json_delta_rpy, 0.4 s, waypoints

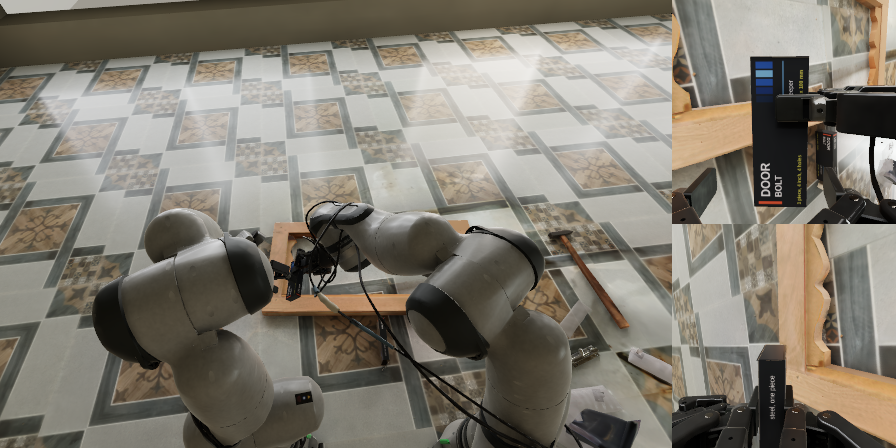R 444 232 156, 0 70 -71, 0 -71 -70, 22. L 388 261 160, 0 -71 -70, -1 -70 71, 89. Camera -127 70 1091, 63 4 -77, 4 -100 -2

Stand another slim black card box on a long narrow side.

{"right": {"position": {"x": 38.2, "y": -91.5, "z": -7.4}, "rotation": {"roll": -7.8, "pitch": -0.2, "yaw": 0.8}, "grip": 0.24}, "left": {"position": {"x": -2.3, "y": 35.5, "z": 41.5}, "rotation": {"roll": 0.2, "pitch": 0.2, "yaw": 0.4}}}
